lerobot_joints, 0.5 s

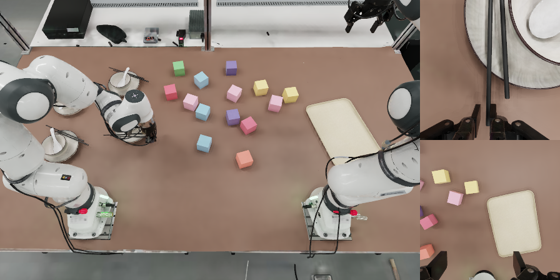R joints 0 -4 -4 -87 0 79 -4, 506 -550 520, -8 0 -100, 3 -100 0, 86. L joints -7 10 -27 -155 19 164 -141, 321 277 35, 1 -1 -100, 100 -3 1, 14. Camera -242 -7 1119, 45 0 -89, 0 -100 0
{"right_j1.pos": -0.2, "right_j2.pos": -3.6, "right_j3.pos": -3.6, "right_j4.pos": -87.2, "right_j5.pos": 0.5, "right_j6.pos": 79.5, "right_j7.pos": -4.3, "right_grip.pos": 99, "left_j1.pos": -7.2, "left_j2.pos": 10.2, "left_j3.pos": -27.3, "left_j4.pos": -154.5, "left_j5.pos": 19.3, "left_j6.pos": 163.6, "left_j7.pos": -140.9, "left_grip.pos": 16}

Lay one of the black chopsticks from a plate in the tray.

{"right_j1.pos": -0.2, "right_j2.pos": -3.6, "right_j3.pos": -3.5, "right_j4.pos": -87.2, "right_j5.pos": 0.5, "right_j6.pos": 79.5, "right_j7.pos": -4.3, "right_grip.pos": 99, "left_j1.pos": -6.9, "left_j2.pos": 9.8, "left_j3.pos": -27.7, "left_j4.pos": -154.7, "left_j5.pos": 18.1, "left_j6.pos": 163.3, "left_j7.pos": -140.2, "left_grip.pos": 17}
